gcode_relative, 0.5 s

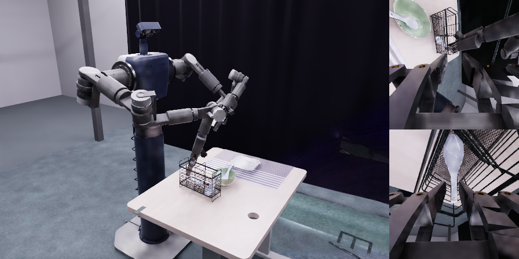R 432 -194 97, -27 -17 -95, 49 -87 2, 25. L 458 2 274, -9 -81 -57, -8 -57 82, 30. Camera 1173 -1250 781, -52 78 -34, 83 56 0

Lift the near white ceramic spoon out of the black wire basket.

T1 G91 G1 X-2.6 Y0.0 Z-11.8 A0.1 B-0.1 C0.3 S0.0
T2 G91 G1 X0.0 Y0.0 Z0.0 A0.0 B0.0 C0.0 S32.0
